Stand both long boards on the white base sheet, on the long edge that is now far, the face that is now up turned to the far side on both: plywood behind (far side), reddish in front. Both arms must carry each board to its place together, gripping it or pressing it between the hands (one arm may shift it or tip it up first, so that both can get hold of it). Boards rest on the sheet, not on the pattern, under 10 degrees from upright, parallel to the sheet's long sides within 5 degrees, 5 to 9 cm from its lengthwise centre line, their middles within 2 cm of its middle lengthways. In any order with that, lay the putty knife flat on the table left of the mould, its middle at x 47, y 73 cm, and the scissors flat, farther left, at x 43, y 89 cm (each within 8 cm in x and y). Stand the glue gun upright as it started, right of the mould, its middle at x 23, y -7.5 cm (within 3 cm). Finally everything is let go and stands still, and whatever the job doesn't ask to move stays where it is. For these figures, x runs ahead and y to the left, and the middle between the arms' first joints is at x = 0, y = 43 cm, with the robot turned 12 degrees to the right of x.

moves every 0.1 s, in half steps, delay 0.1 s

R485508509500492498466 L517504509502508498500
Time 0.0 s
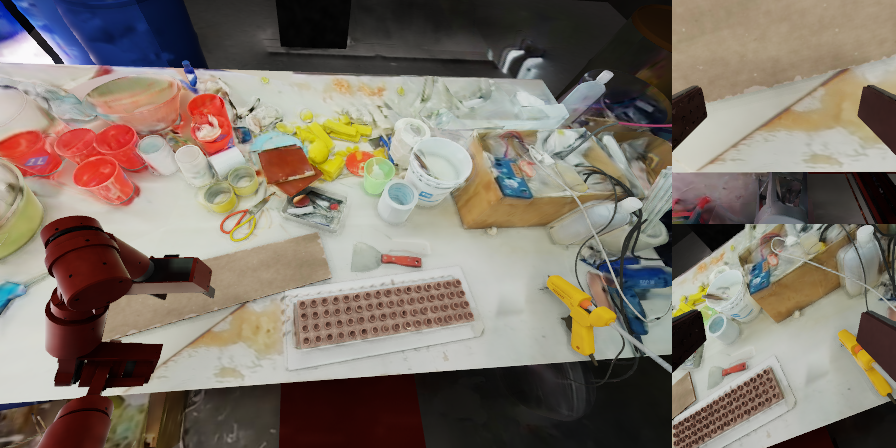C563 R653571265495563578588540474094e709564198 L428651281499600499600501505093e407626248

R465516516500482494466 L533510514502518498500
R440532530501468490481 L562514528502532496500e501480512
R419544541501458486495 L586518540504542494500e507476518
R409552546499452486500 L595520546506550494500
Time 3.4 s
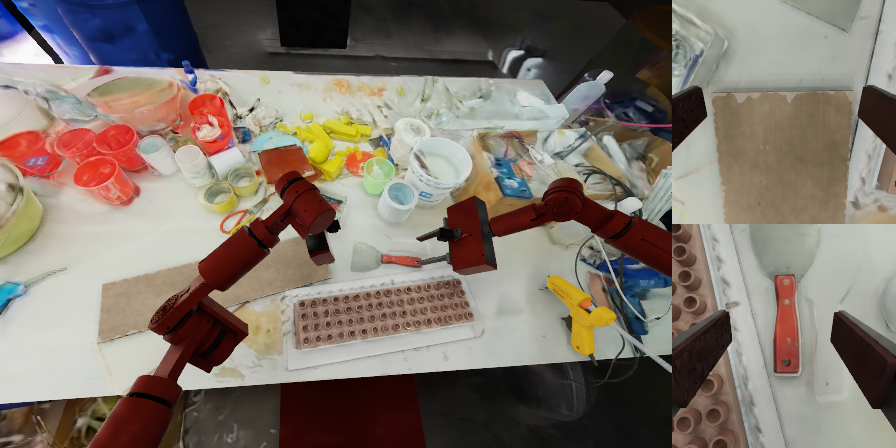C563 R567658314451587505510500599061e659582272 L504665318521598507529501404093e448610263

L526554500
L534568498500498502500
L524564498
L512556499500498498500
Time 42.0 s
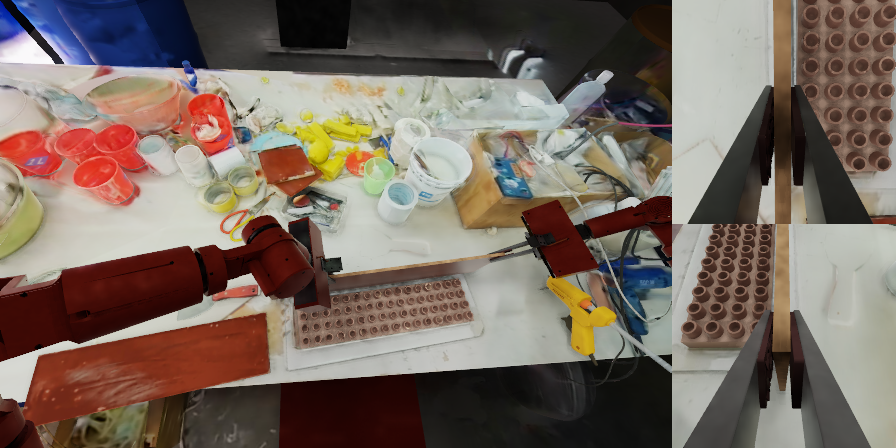C563 R609651307427567489484500599007e688603254 L508652292534594506516501401007e434549252

hold
hold
R498500500500498500539 L500498502500500500538
R498498500500498500539 L500500500500500500538
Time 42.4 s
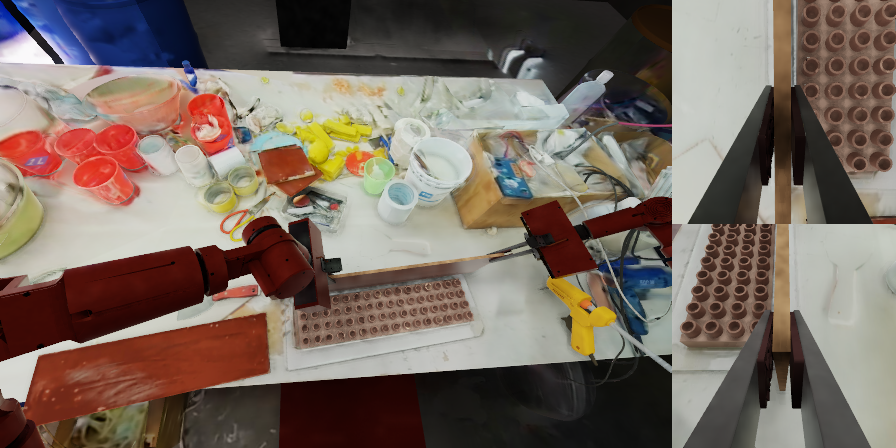C563 R609651308427567489484500599013e688603254 L508653292534594506516501401013e434549252

R500500500500500500526 L500500500500500500526
R500500500500500500506 L500500500500500500506
hold
hold
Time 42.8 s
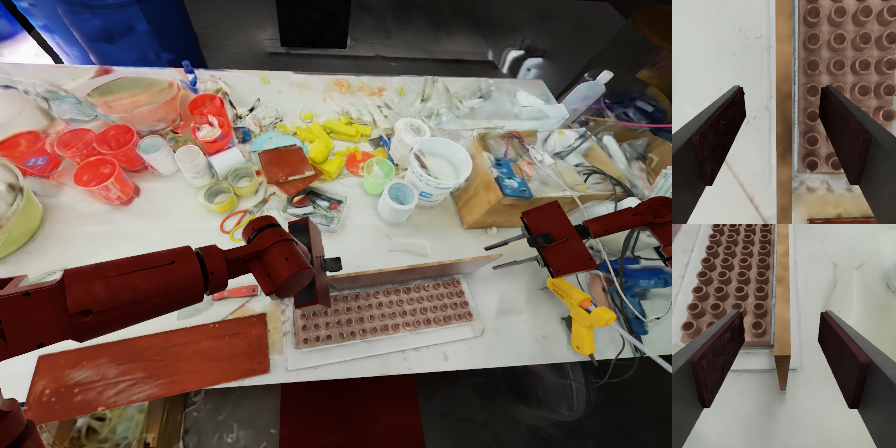C563 R609651308427567488485500599045e688602254 L507652292534594506516501401044e433548251

hold
R510482501 L494480500
R518466501 L488458499
R524446504 L472438496
R528432502 L458428493
R503420482 L421452483
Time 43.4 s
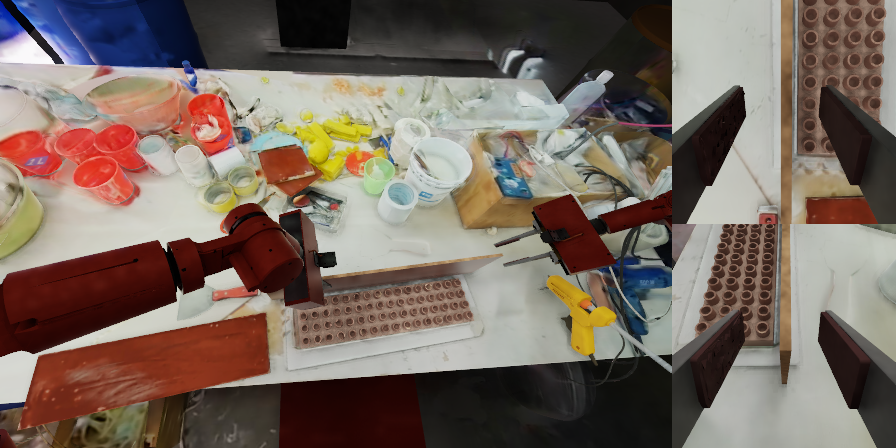C563 R613643308427567488484500599045e689599253 L503643292533594506516501401044e428545248

R478414462 L390482471
R445430448 L376494468
R422448443 L376494470e381522446
R403476447500502502500 L374496468e382534440
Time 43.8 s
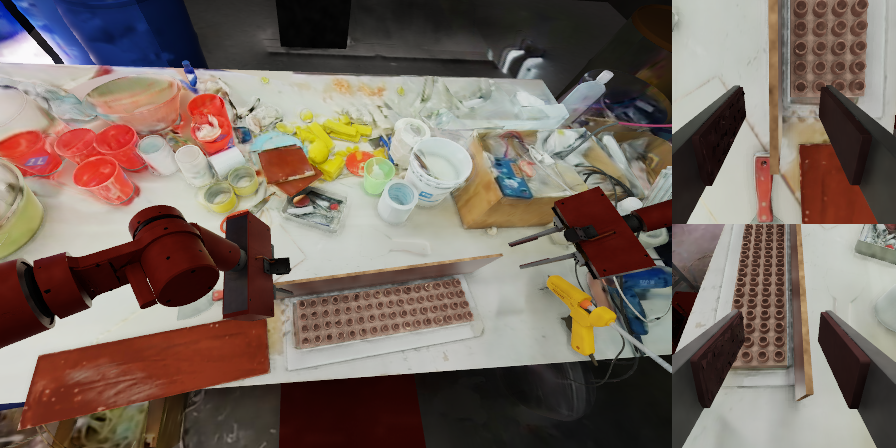C563 R606627299427567489485500599045e691593252 L480638285533594506516501401044e408543238

R391498453 L374498468
R389508455500502502500 L374498468
R389506455 L376500466
R389508455502502502500 L378504462504500500500
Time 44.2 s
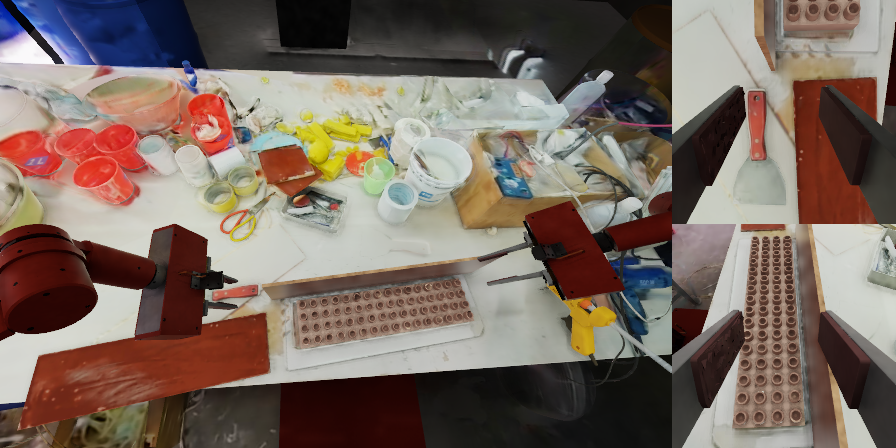C563 R583626290425566490487501599045e688593255 L453638278533594506516501401044e385552223

R387508454502502502500 L378508462506500500500
R387508454500502502500 L380514460510498499510e418606400
R387506452500502502500 L381520456512498499510e429628395
R387506452502502502500 L383526454512498499500
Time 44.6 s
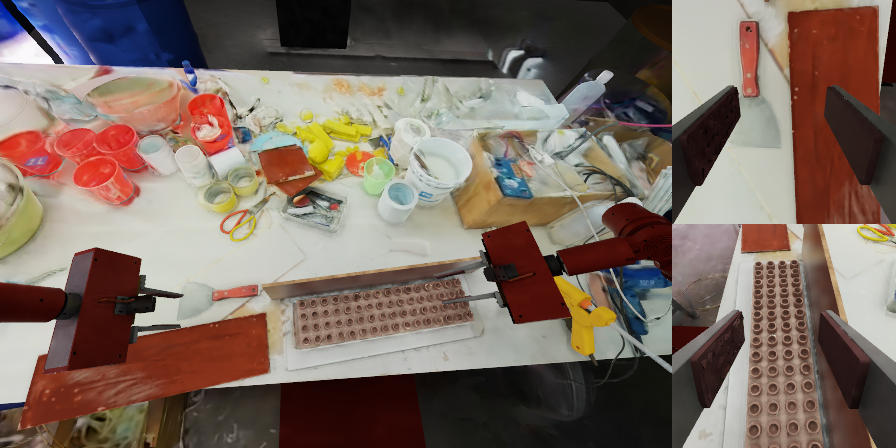C563 R559628280424565492490501600045e678594263 L427641269533594511516506401053e369570203

R387506452502502502500 L387528452514498499500
R387506452 L389534451518498499500
R385506452502500502500 L389538451518498499500
R391506455502502502500 L391540449518496499500
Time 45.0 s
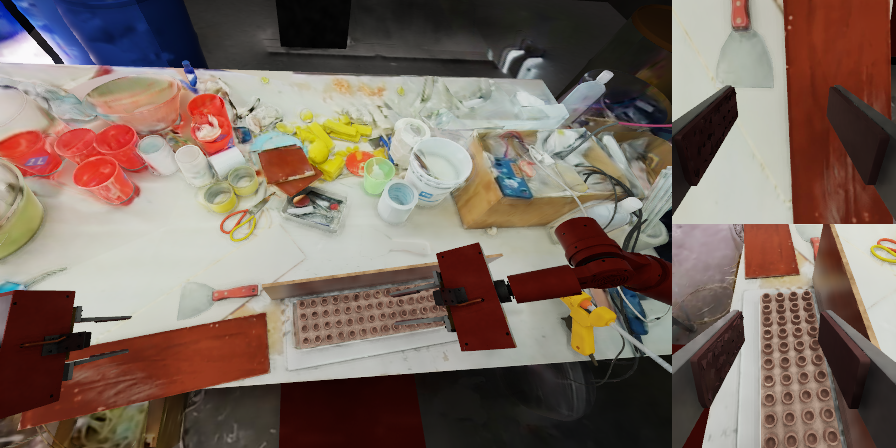C563 R532630269423563494492500600045e658591272 L399649257532592523515519403054e365605181

R399506457e404476522 L391542447518496499500
R424504467500500502500 L391544445520498499500
R449504479 L394542443520498499500
R477502490 L413550426530496502500
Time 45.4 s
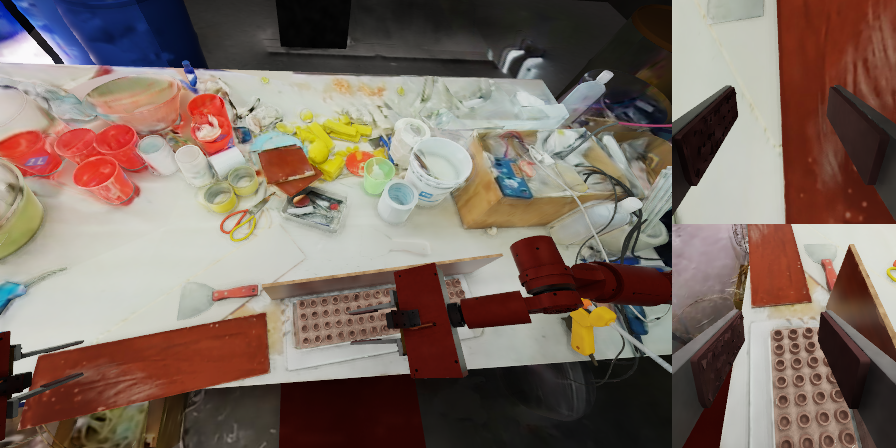C563 R516630263422562495493500600045e643589276 L379656247532588536516532407054e374627169

R494500496 L432556413542496505500e594610440
L463558399550498507500e622614442
L491558395556498508500
L504558404556496508500
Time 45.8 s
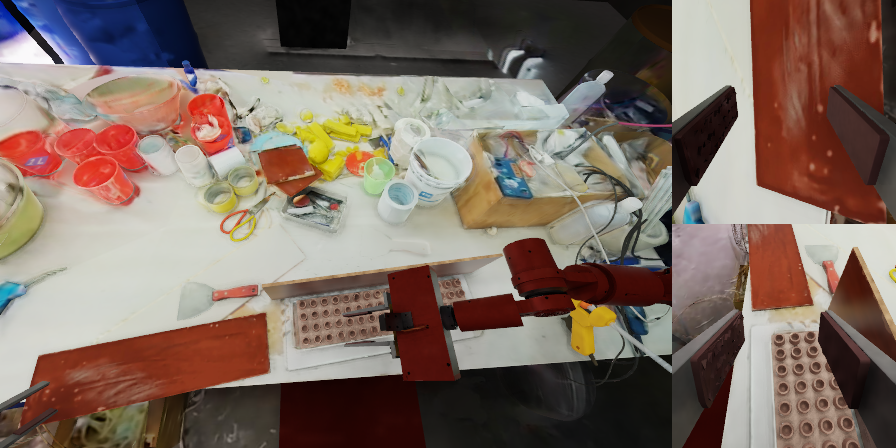C563 R514631262422562495493500600045e641588276 L366669226527570566512566426054e396648156

L511558419554496508500
L513548459542498505500
L513538493528498504500
L508518505514500503500
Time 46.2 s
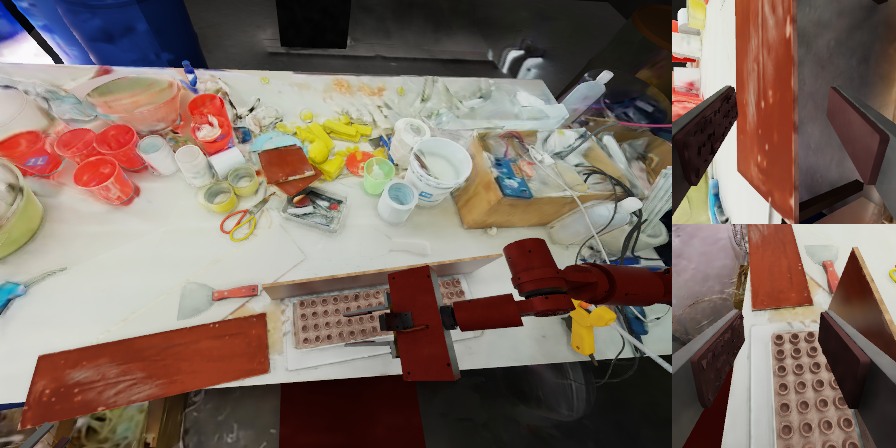C563 R514631262422562495493500600045e641588276 L368679215523549584510585448054e413658151

L502504502
hold
hold
hold
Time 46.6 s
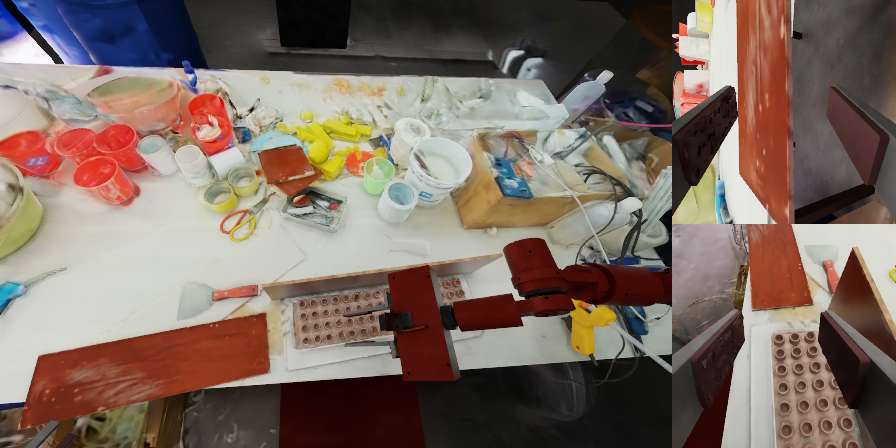C563 R514631262422562495493500600045e641588276 L369680215523546586509587451054e416659153

L503508514
L506514526
L508520537500498500500
L509522543
L509520539
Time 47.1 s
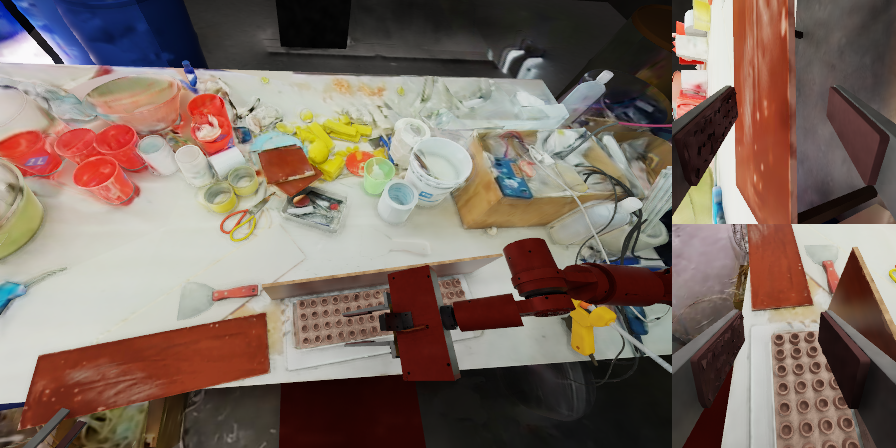C563 R514631262422562495493500600045e641588276 L370683222522546586509587451054e417661156

L508518535500498500500
L505510518500498500460
L502502504500500500460
L500500500500500500461
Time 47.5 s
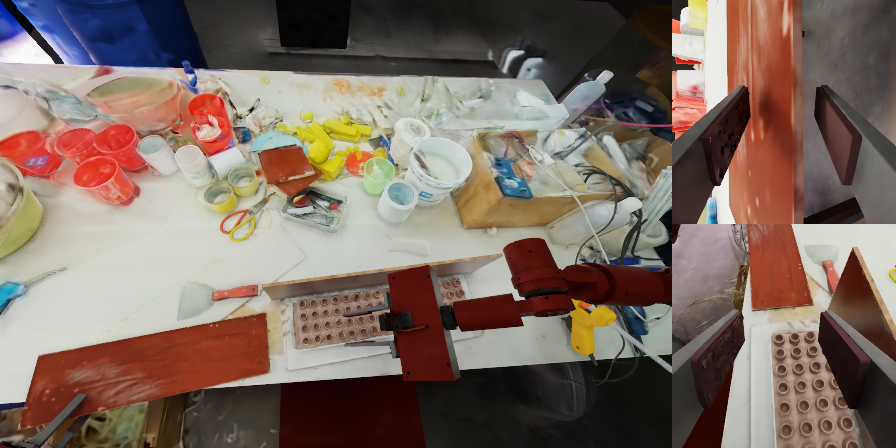C563 R514631262422562495493500600045e641588276 L372685228522546586509587452031e420663159

L498502500500498500477
L498502498500500500478
L500502498498500498478
L500480502
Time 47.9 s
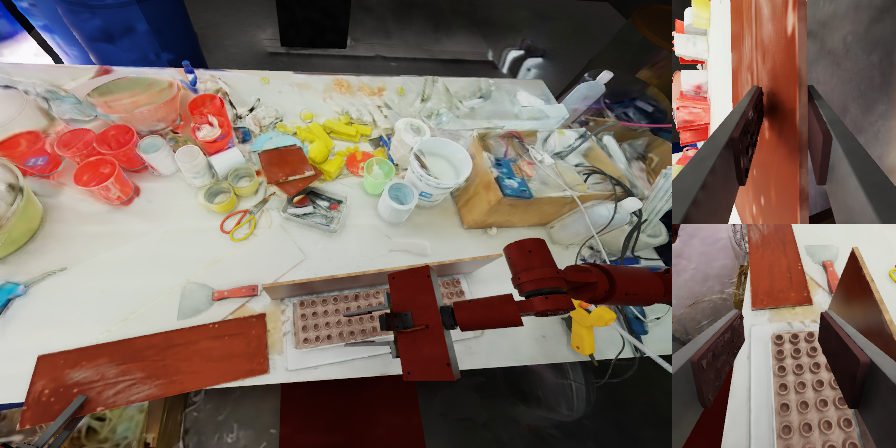C563 R514631262422562495493500600045e641588276 L371685228521545587509588452022e419663159

L498460502
L497436512500500500479
L497418522500500500483
L494424530482500497487
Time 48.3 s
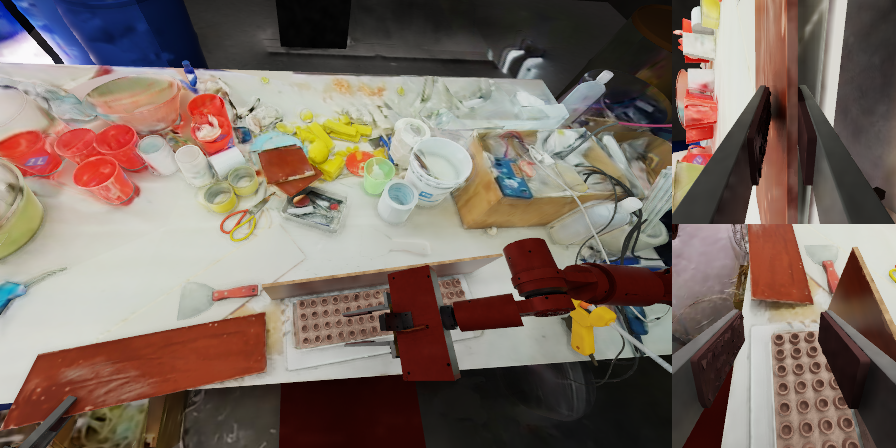C563 R514631262422562495493500600045e641588276 L371672230521546586510587452008e413660159

L494438534464500492492
L498450532453504491495
L504456528449506491500
R480508499 L510460529448506493500e389422541
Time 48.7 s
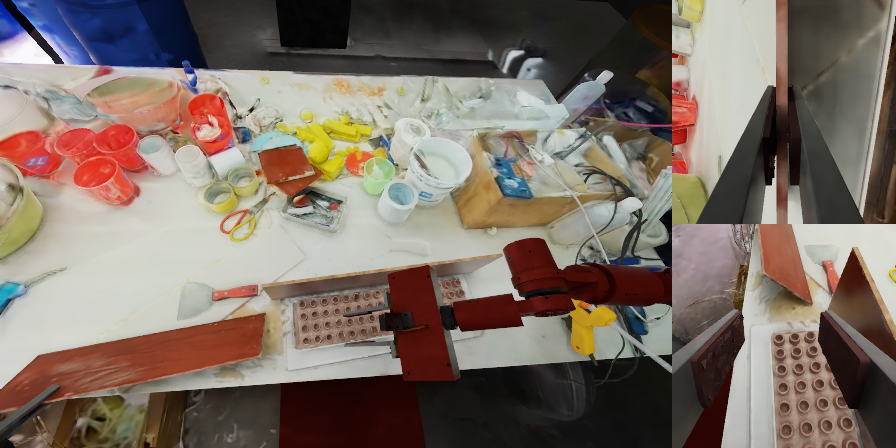C563 R514631262422562495493500600045e640589276 L370663236525567570514569429005e398652161

R462514497 L512462529448506495496e396412553
R432524491500498498500 L512468533448508495496
R408534490 L512472535448510495496
R397540483500496496500 L512478535450510497496
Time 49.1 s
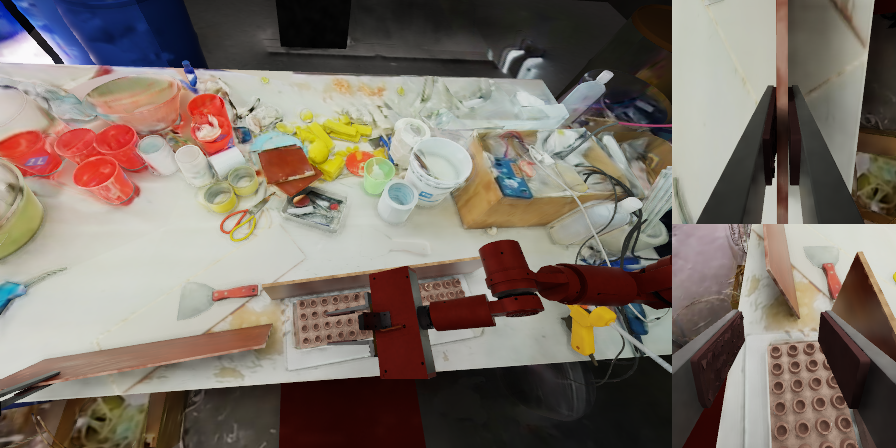C563 R504635262423563495494500600045e630590276 L373656242532587538514535407005e377632171

R393542483500496496500 L512482535452510497496
R413538484 L508490527462508497496
R433536488 L505494518474506498496
R446534492 L503496510488504497496
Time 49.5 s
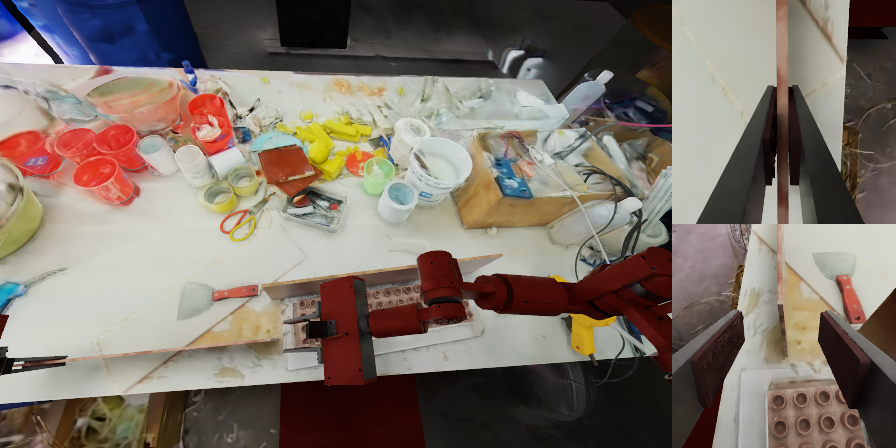C563 R484643260424565494492500600045e610596272 L375654248536593507510504401005e365608183

R454536493 L502496502
R458534491
R462532493
R466528494
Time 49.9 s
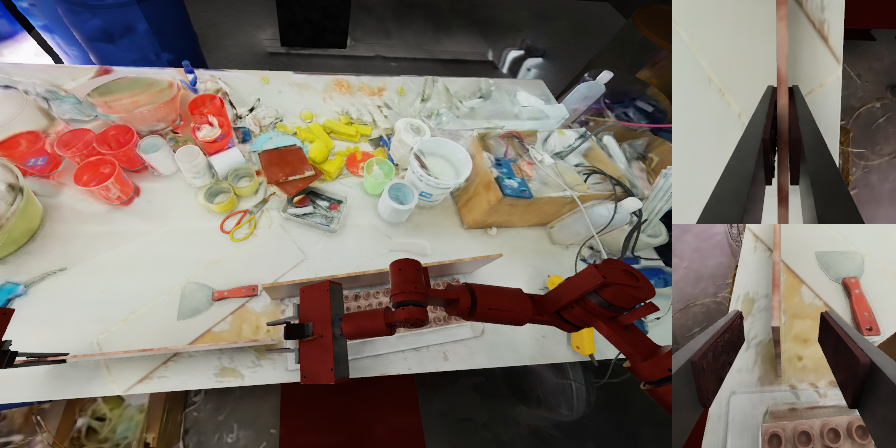C563 R475650259424565494492500600045e601601268 L375654249537593504509500400005e363602185

R468526494
R482514495500498498460
R496504498500498498460
R500500500500500500471
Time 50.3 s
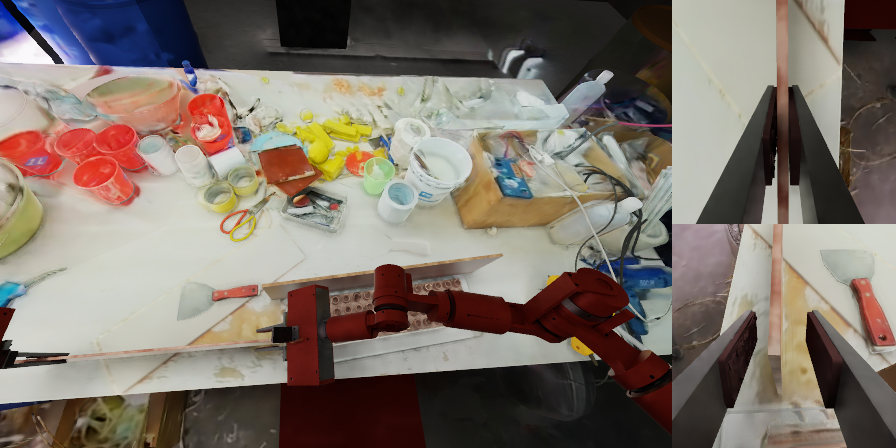C563 R470655258424565493491500600020e595604265 L375654249537593504509500400005e363602185

R500500500500500500491
hold
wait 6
R504478500 L504478500
R508458501 L508458503
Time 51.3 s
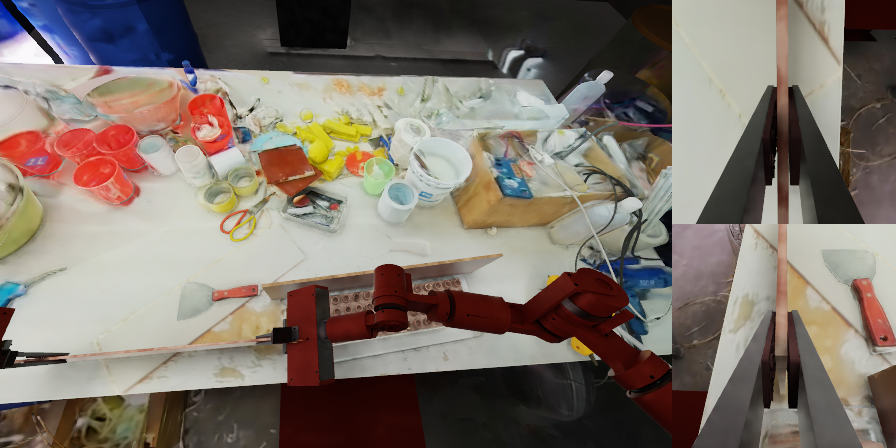C563 R470653258425565493491500600005e596602266 L375652249537593504509500400005e363600186

R518434505 L518434505
R528418508 L528418504
R567444516 L569444511
R605476523 L605476517500498500496
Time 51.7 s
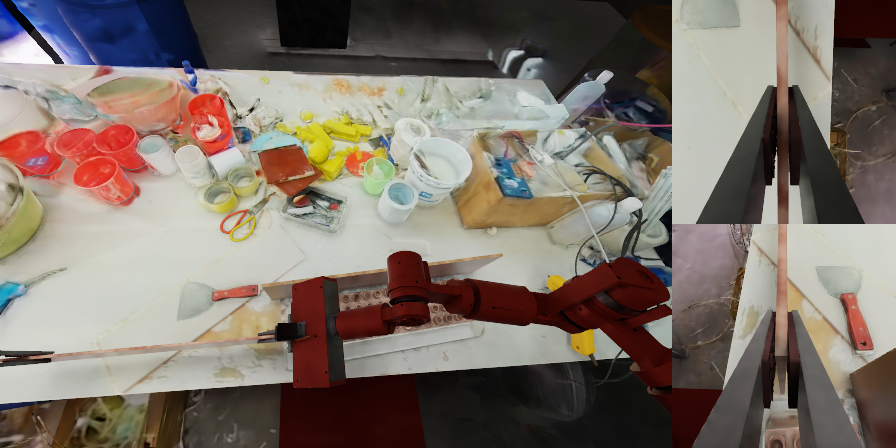C563 R475640259425565493490500600005e601595269 L381640250537593504509501400005e363595187

R624492530500498500496 L623494518
R628496531 L627498518500498500496
R628498529500500498496 L627500516500496498496
R628498529500498498496 L627500516
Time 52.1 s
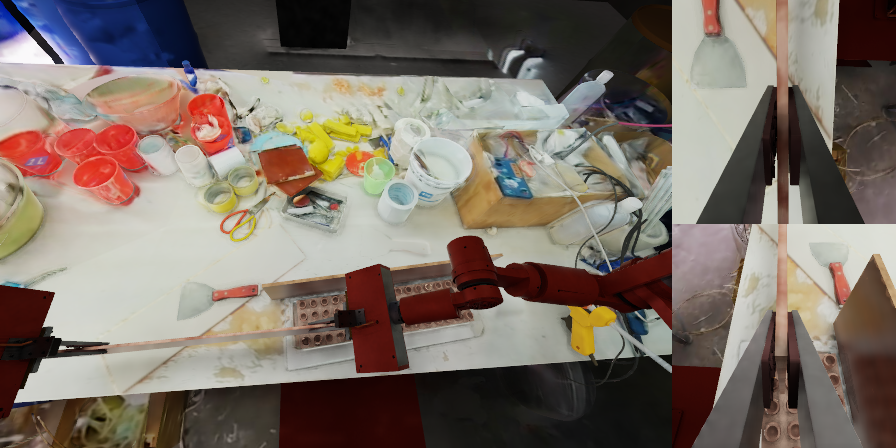C563 R501639264425566492489499599005e626594275 L407638254537593505511501401005e363588190

R629498527 L629500515
R631498525 L629500513500498500496
R631498519500500500496 L634508507
R631498517 L644510504498498500496e532564626
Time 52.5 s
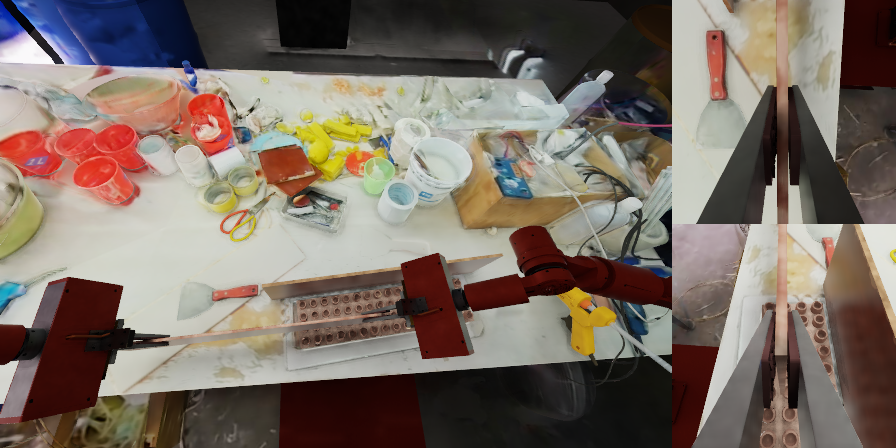C563 R528637269425565491487498599005e652594273 L433636257539592507512502401004e366582201

R633502513498500498496 L650510498e554594654
R636502511 L654506498e589622674
R634502505498500498496 L651510494498500496496e635640677
R632502501 L639506493
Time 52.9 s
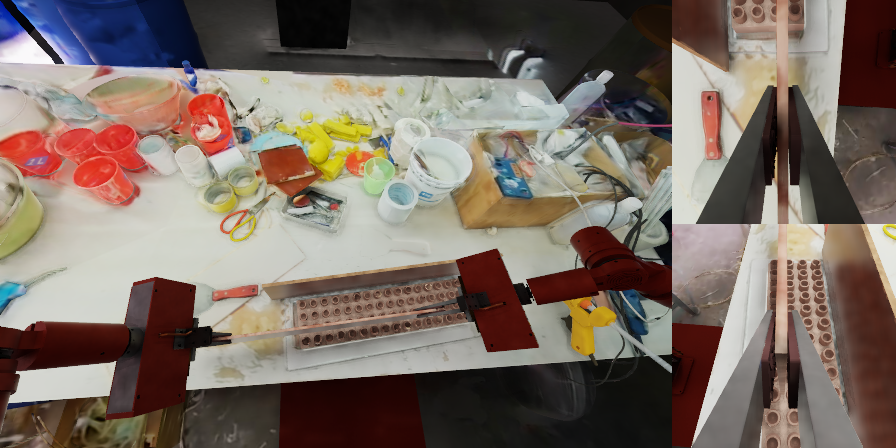C563 R559637271426566490486498599005e680595260 L465638257537593507514502401005e384600233

R632500499 L637502493e661566611
R630498499498500500496 L635500491e631508581
R630500499 L633500491500498500496
R631500497498500498496e564474406 L633498493
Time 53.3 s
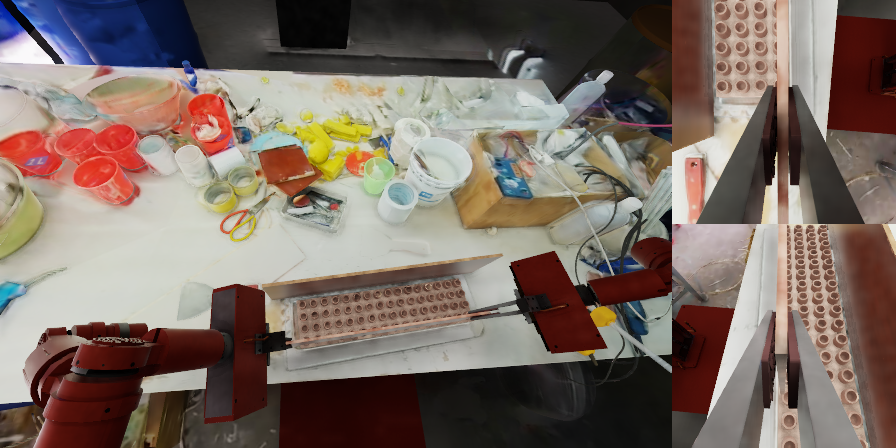C563 R584637270426566489485499599005e697594244 L490638256538592506515501401005e411612253

R617506496e550474417 L619506492
R602512497 L605514493
R558540498 L560540496e536514504
R520564497 L522562499e497538488
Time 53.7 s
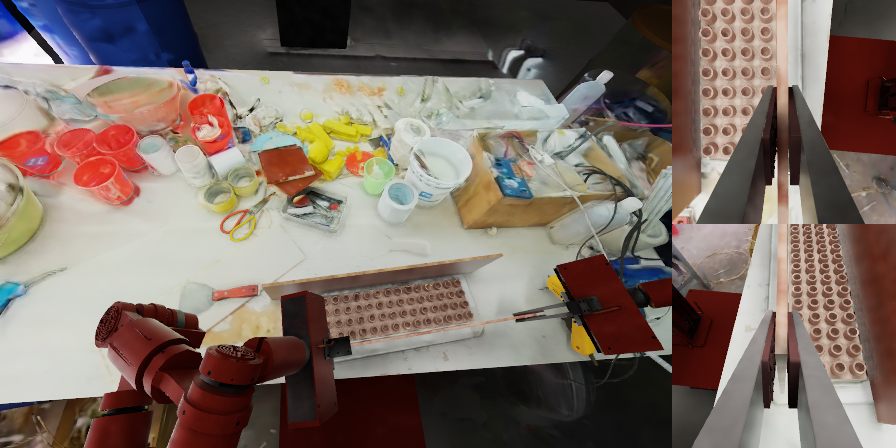C563 R607640270427567489484499599005e707591229 L512641255538592507516501401005e429609260

R504558498 L506554500
R502540498 L502540500
R500530498 L500530500
R500524498 L502522500
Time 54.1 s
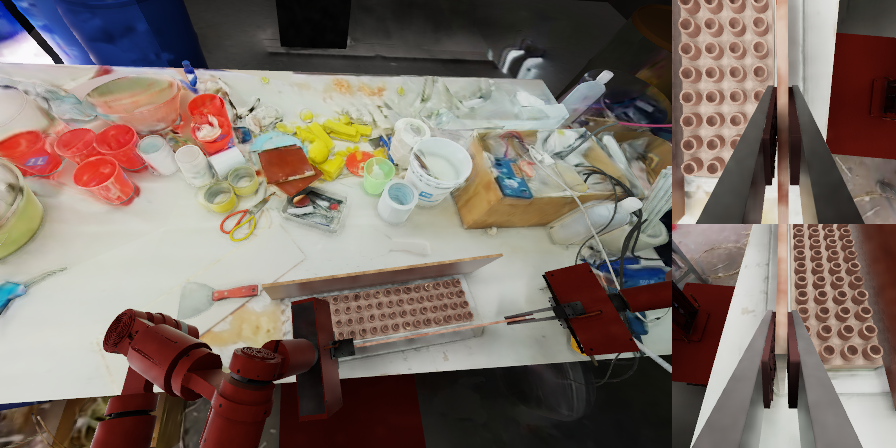C563 R608651269427567489484500599005e708593227 L514652254538592506515501401005e429615258

R500512498 L502512500
Le500512496
hold
hold
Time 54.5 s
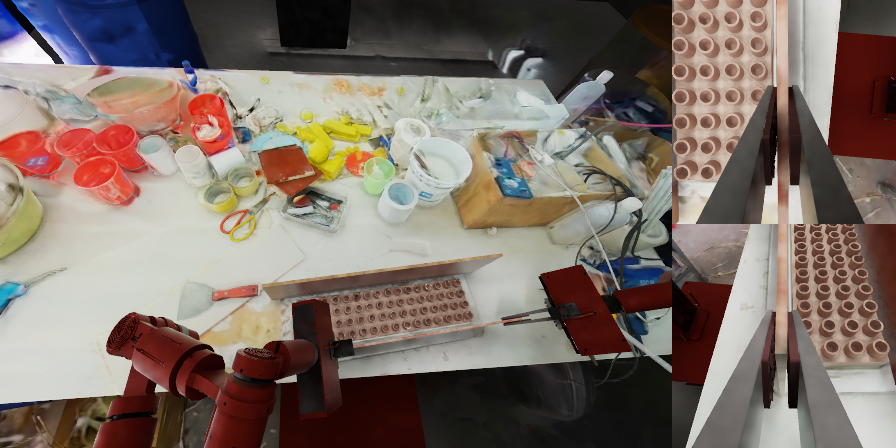C563 R608652269427567489484499599005e707593227 L514654255538592507515501401005e429618257

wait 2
R498502500
R500504500
R500504500500500500540 L500500502500498498540
R500502500500500500540 L500500502500498498540
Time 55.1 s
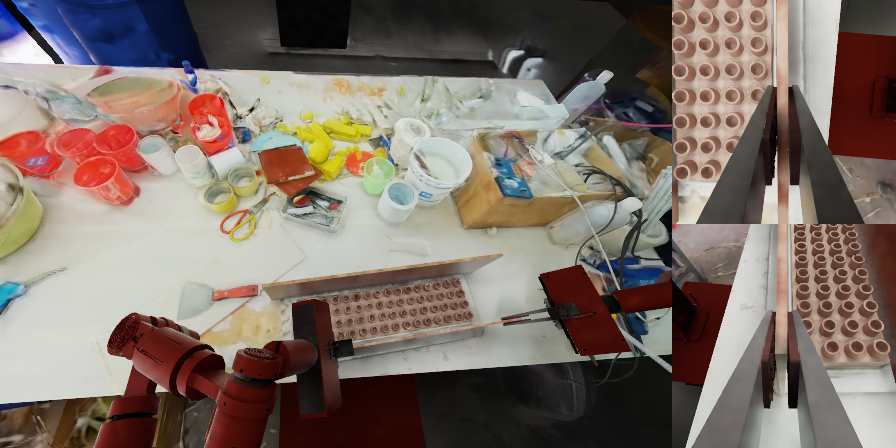C563 R608653269427567489485500599011e707594227 L514654255538592507515501401011e429618257

R500500500502498500528 L498500500500500500527
R500500500502498500507 L500500500500500500507
hold
hold
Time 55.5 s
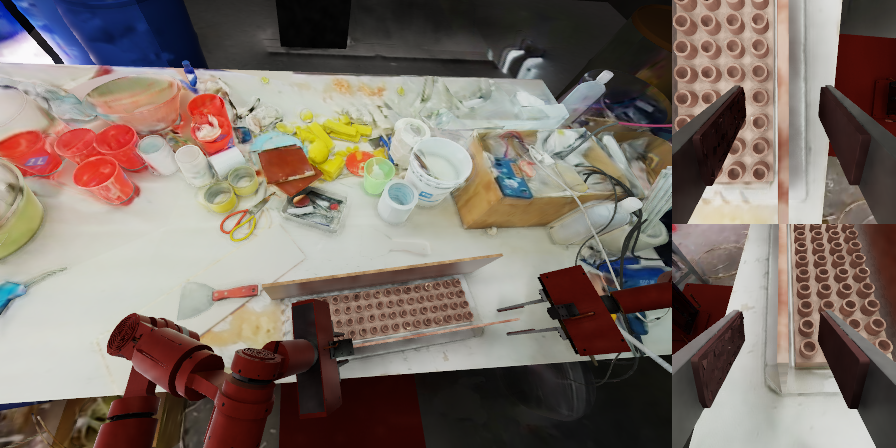C563 R608653269427567489485501599045e707594227 L514654255538592507516501401044e429618257

hold
R508482503 L498480500497500510500
R518462503 L498460500497500518500
R528442506 L491440509496498524515
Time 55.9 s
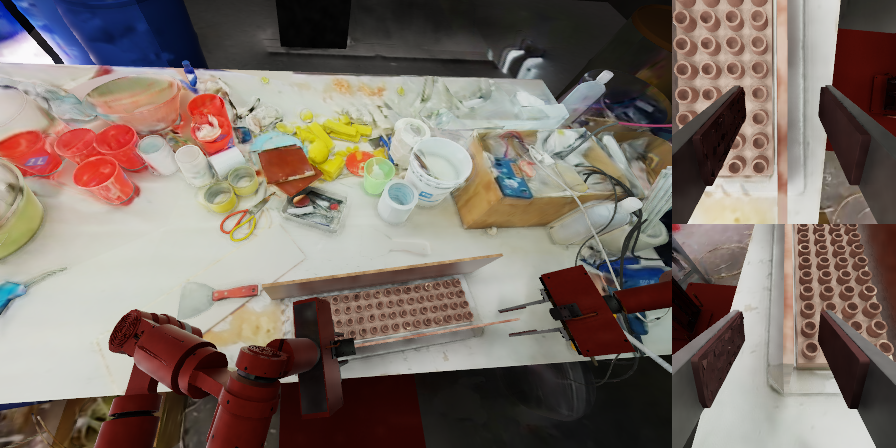C563 R609649269427567488484500599045e708592226 L514650255532594506516501401044e432611260

R536432506498504500500 L481428519496496530515
R548426507493520491535 L453444549499490520505
R560422508487534483535 L427468575504486506500
R566428508485542479520 L414480586504482502500
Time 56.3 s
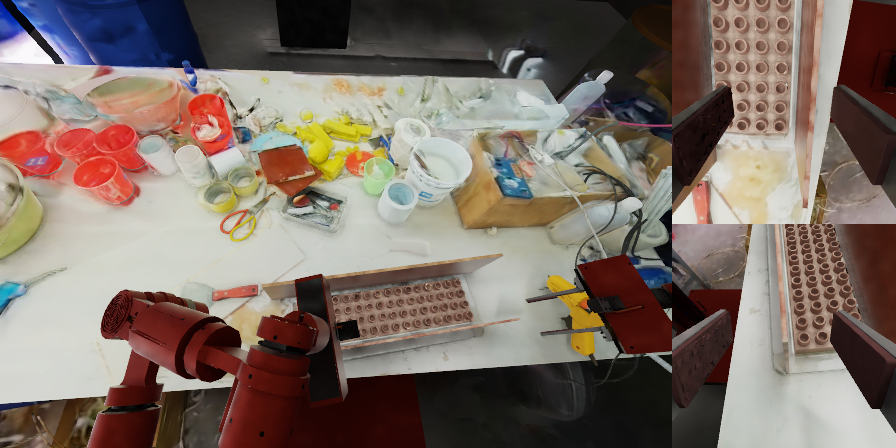C563 R618636270429569492495506600070e710588221 L507639262519598506521502402059e436598263

R568436509486548475500 L416480587502482500500
R570458509484550475500 L416484589502482498500e423480483
R570476509483548477500 L416488589504480498500e427476481
R568498509483548477500 L418496593504478498500
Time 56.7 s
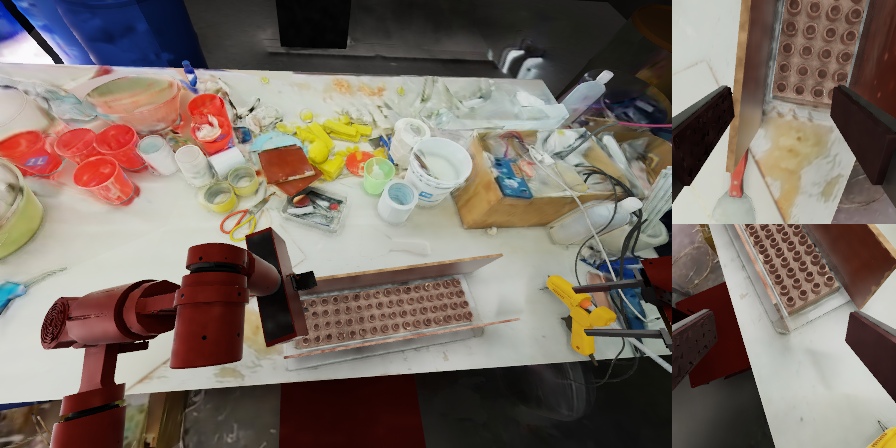C563 R634625272444582507537518591080e711583214 L486635283518598511535504406059e419596260

R567512510484548475500 L420504595504480496500
R568518509482548475500 L424514595505480492512
R565518510482548475500 L426524593507478490512
R565520510484548475500 L432536594507476490500e455510477
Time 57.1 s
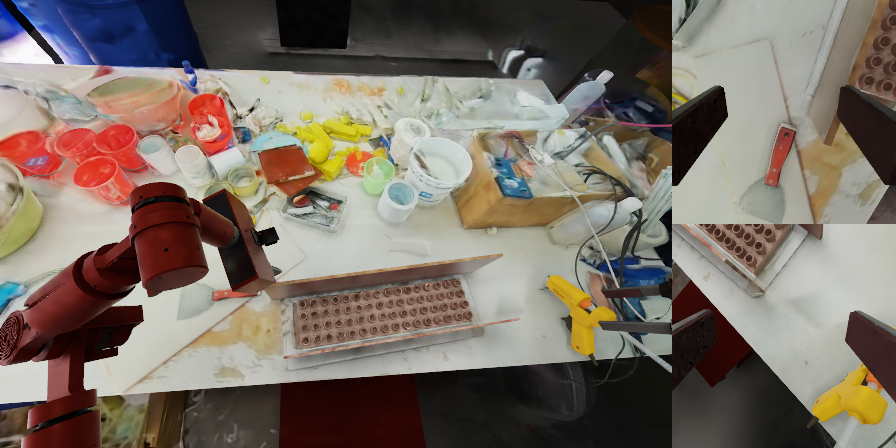C563 R649628274464593512571519568080e711581214 L470637304521596518549506413071e409597255

R566518508483548477500e495488514 L436544594507476488500e463510480
R568518509482548477500 L438550594507478486500
R568518509482548475500 L440556592507478486500
R564518508482546477500 L442558592509478487500
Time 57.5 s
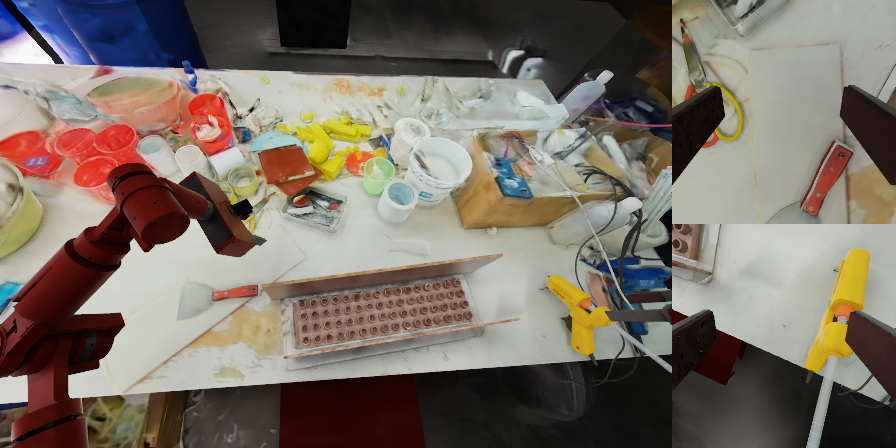C563 R662632275483598509591512539080e710580217 L458646322526593526562505421071e403601252

R562516506483546477500 L444558592509478487500
R546512505487534483500 L446554587507478486500e506510500
R532510504491522489500 L451552581507480488500e514504507
R516506501494512494500 L464536562505484490500
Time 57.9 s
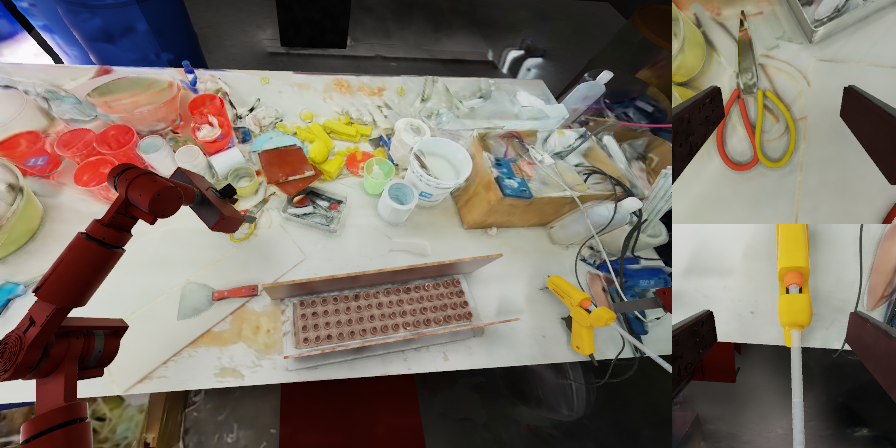C563 R673634277499600501599501510080e708579223 L446658341529589536574503433071e404606251

R504502500 L477524541502490494500
L491512519
L498504504
hold
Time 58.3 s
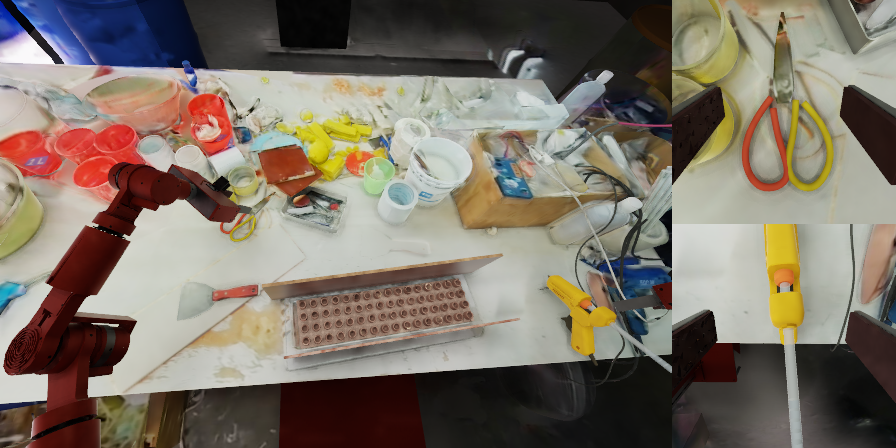C563 R674635277500600499600500507080e708579224 L442662348530587539578501437071e406606253

hold
hold
hold
R502516498500498500484 L505516508500500500466
R504532494500494500484 L511532515500500500466
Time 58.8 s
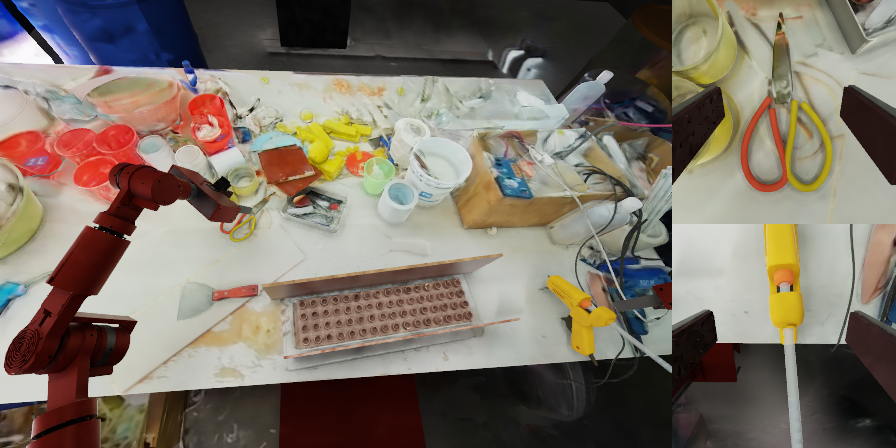C563 R674636277500600499600500507076e708579224 L442663349530587539578501437063e408607253

R507550490500492500493 L520552523500500500482
R507562490500492500500 L524566532
R504558494 L522562526
R502550496 L517550517
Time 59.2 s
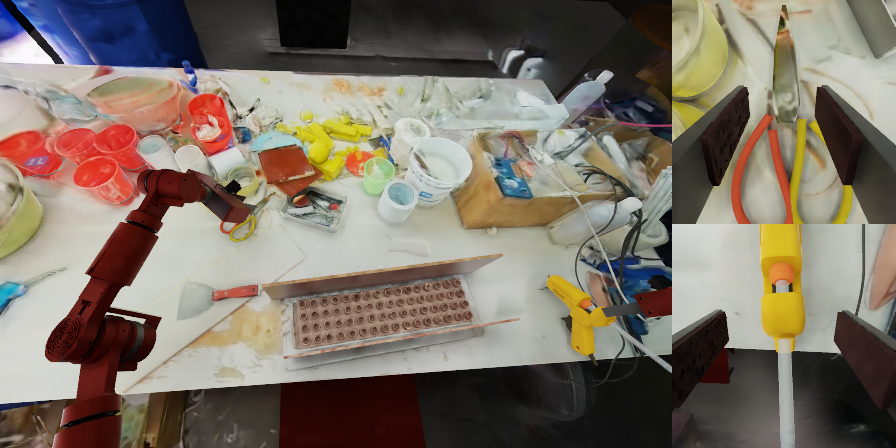C563 R675646275501600499599499512065e709581221 L445674354530587539578501437039e416609256

R500546498 L509540509
R500546498 L506534500
R500542498 L502520500e500508498
R500538498 L500506500
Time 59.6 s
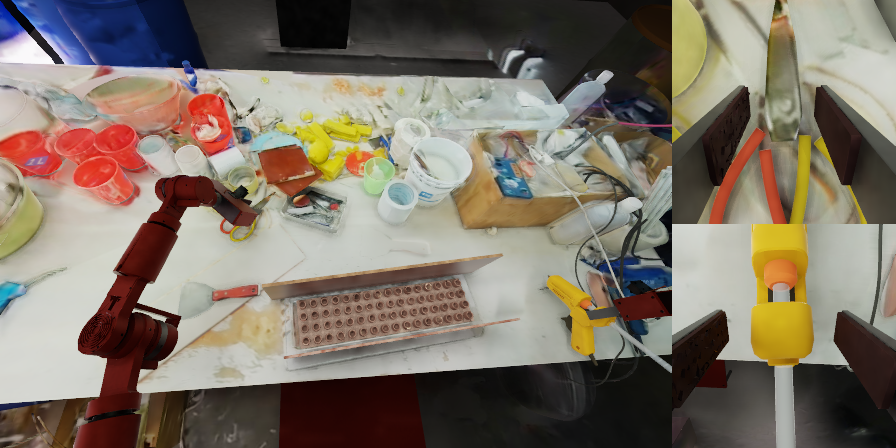C563 R675656275501600499599499512065e710583219 L447682355530587539578501437039e423612258

R500520500 Le492502497
R500506500
hold
hold
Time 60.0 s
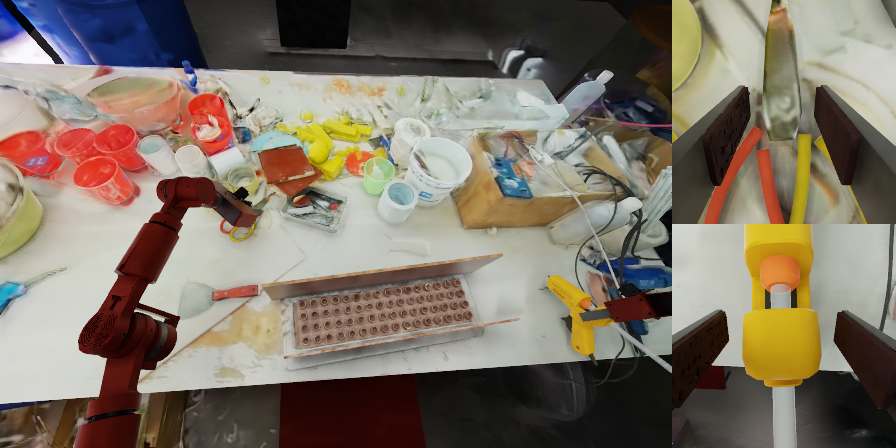C563 R675660275501600499599499512065e710583219 L447683355530587539578501437038e423612258

L500504500
L500508500
R500500500500498500460 L500504500500498500461
R500500500500498500460 L500500500500498500461
R500500500500500500460 L500500500500500500477
R500500500500500500463 L498502500500500500479
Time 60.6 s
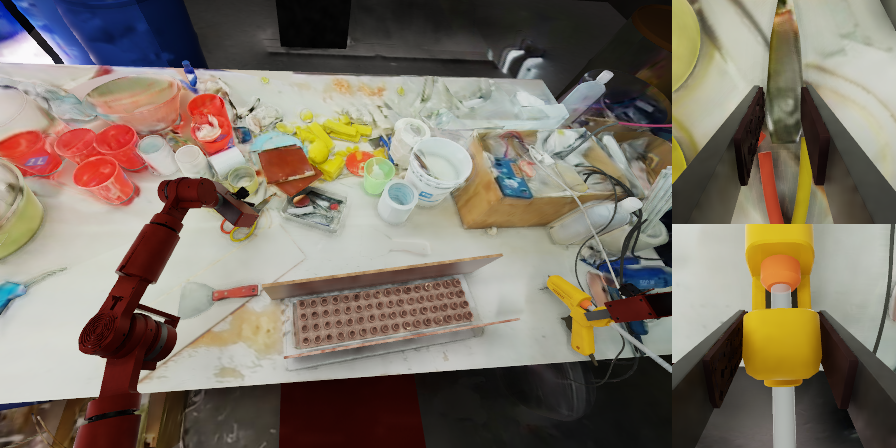C563 R675660275501600499599499513038e710583219 L447683356530587539578501438021e423612258

R500500500500500500463 L500500500500500500479
R500500500500500500463 L500500500500500500479
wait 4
R494488502 L493496489
R486476503 L485490481
